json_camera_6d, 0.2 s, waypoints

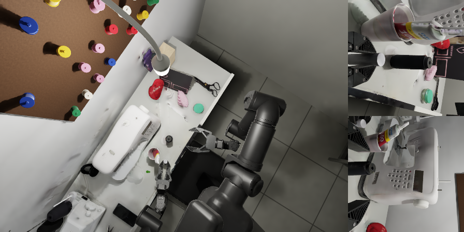R 75 119 952, -96 -12 26, 16 -98 12, 86. L -54 292 1053, 8 -80 59, 100 9 -2, 23. Camera 1154, 0 -11 -99
{"right": {"position": [0.075, 0.119, 0.952], "rotation": [-0.240, -0.152, -0.959, 0.155, -0.981, 0.117], "gripper": 0.086}, "left": {"position": [-0.054, 0.292, 1.053], "rotation": [0.041, -0.593, -0.804, 0.996, 0.091, -0.016], "gripper": 0.023}}

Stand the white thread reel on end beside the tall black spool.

{"right": {"position": [0.075, 0.119, 0.952], "rotation": [-0.241, -0.152, -0.959, 0.155, -0.981, 0.117], "gripper": 0.086}, "left": {"position": [-0.029, 0.272, 1.061], "rotation": [0.029, -0.512, -0.859, 0.995, 0.100, -0.026], "gripper": 0.000}}
